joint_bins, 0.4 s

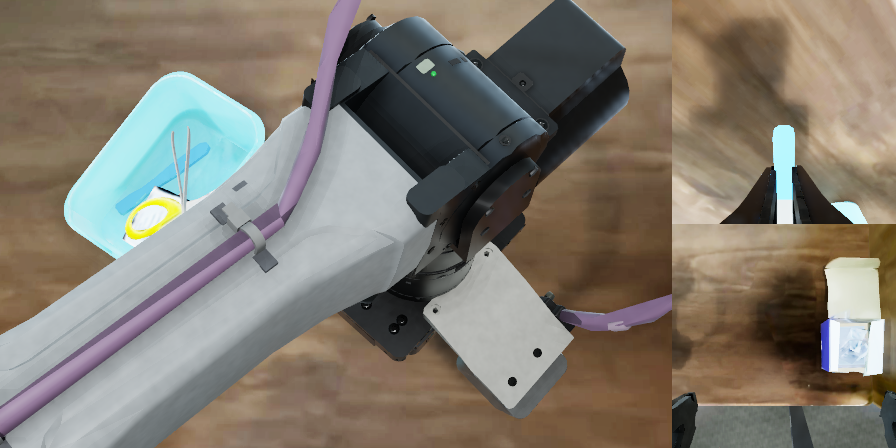R joints 15 75 92 -80 8 13, 275 -260 309, 47 -2 -89, -1 -100 2, 90. L joints -47 128 113 -77 -3 85, 300 3 101, 1 5 -100, -75 66 2, 7. Camera 148 -2 700, 30 8 -95, 2 -100 -8

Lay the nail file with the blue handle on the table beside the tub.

128 128 128 128 128 128 255 113 136 133 128 128 171 5
